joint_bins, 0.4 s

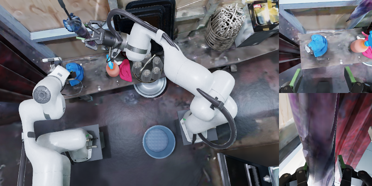R joints 16 5 29 -110 142 131 24, 486 185 1056, 28 91 29, -92 35 -19, 53. L joints -1 -62 -11 -160 -6 127 -4, 351 336 875, 48 1 -88, 0 -100 -1, 85. Camera 1 -20 1999, 16 -3 -99, -16 -99 0

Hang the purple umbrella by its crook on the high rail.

134 142 129 144 148 148 117 43 128 128 128 128 128 128 128 253
